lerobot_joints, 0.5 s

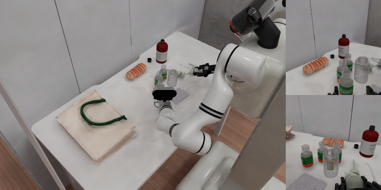R joints 55 112 -53 98 153 109 -202, 298 -142 99, 83 34 -44, 39 -92 4, 38. L joints 2 -94 136 76 6 26 -30, 334 110 104, 65 -67 -36, -72 -69 -1, 61. Camera -168 789 974, 47 -50 -73, -73 -68 0
{"right_j1.pos": 54.9, "right_j2.pos": 112.3, "right_j3.pos": -53.4, "right_j4.pos": 98.4, "right_j5.pos": 153.2, "right_j6.pos": 108.9, "right_j7.pos": -201.8, "right_grip.pos": 60, "left_j1.pos": 2.3, "left_j2.pos": -93.6, "left_j3.pos": 135.8, "left_j4.pos": 76.5, "left_j5.pos": 5.7, "left_j6.pos": 26.1, "left_j7.pos": -30.3, "left_grip.pos": 98}

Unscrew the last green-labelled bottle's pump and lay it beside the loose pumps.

{"right_j1.pos": 38.7, "right_j2.pos": 117.6, "right_j3.pos": -53.3, "right_j4.pos": 75.7, "right_j5.pos": 148.2, "right_j6.pos": 102.9, "right_j7.pos": -200.7, "right_grip.pos": 54, "left_j1.pos": 2.3, "left_j2.pos": -93.6, "left_j3.pos": 135.8, "left_j4.pos": 76.5, "left_j5.pos": 5.6, "left_j6.pos": 26.1, "left_j7.pos": -30.3, "left_grip.pos": 99}
